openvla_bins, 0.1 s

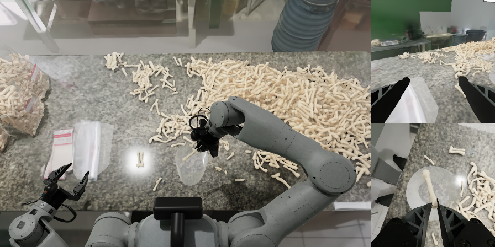R 47 98 994, -33 51 80, -29 -86 43, 13. L -415 176 1002, 39 -68 61, 91 37 -17, 82. Camera 1195, -2 -44 -90

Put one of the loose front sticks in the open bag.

128 130 133 130 132 121 32 128 128 128 128 128 128 255
